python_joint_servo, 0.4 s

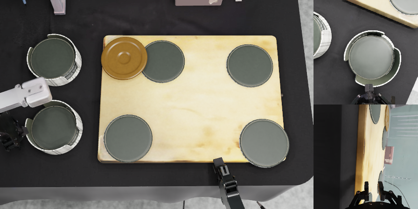R joints -51 90 -29 -118 -16 25 -53, 276 -310 50, 89 27 -36, 34 10 93, 19. L joints -96 43 124 -112 -87 46 8, 340 108 44, 11 -24 -97, -90 -43 0, 0. Camera 157 -201 873, 29 3 -96, 3 -100 -2
right.servo_j([-0.887, 1.576, -0.500, -2.066, -0.285, 0.437, -0.928])
right.gripper.move(0.019)
left.servo_j([-1.676, 0.745, 2.156, -1.950, -1.526, 0.799, 0.137])
left.gripper.move(0.000)

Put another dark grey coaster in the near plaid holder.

right.servo_j([-0.923, 1.617, -0.558, -2.003, -0.085, 0.406, -1.120])
right.gripper.move(0.020)
